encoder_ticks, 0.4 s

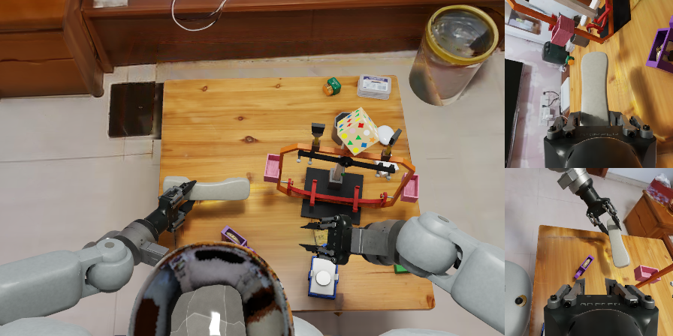R joints 14 -2 -75 139 29 -19 -29, 295 -134 264, 31 60 -73, 94 -10 32, 31. L joints 42 -26 48 -113 17 23 -10, 453 107 127, 74 -50 -46, -51 4 -86, 46. Camera -64 -32 1318, 44 0 -90, 0 -100 0
2205,2020,1199,3633,2380,1829,1716,31,2523,1756,2595,757,2241,2309,1931,46

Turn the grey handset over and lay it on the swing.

2192,2160,1191,3657,2450,1708,1823,32,2604,1780,2613,733,2336,2340,1799,2
